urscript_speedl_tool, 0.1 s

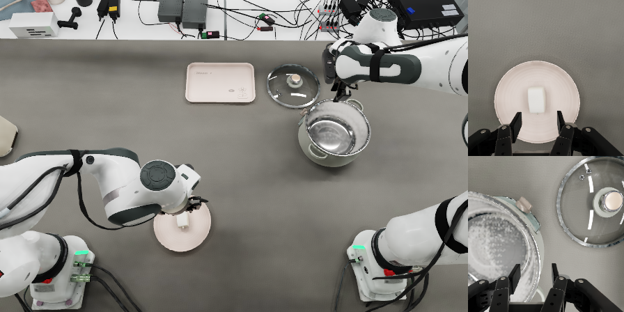R 407 863 638, 0 100 0, 1 0 100, 48. L -145 898 200, -1 100 1, 99 0 15, 54. Camera 1032, 2 92 40, 100 -3 0

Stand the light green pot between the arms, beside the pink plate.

speedl(in_tool([0.000, 0.000, 0.000, 0.00, 0.00, 0.00]), a=5) # right
rq_move(118) # right
speedl(in_tool([0.000, 0.000, 0.000, 0.00, 0.00, 0.00]), a=5) # left
rq_move(100) # left
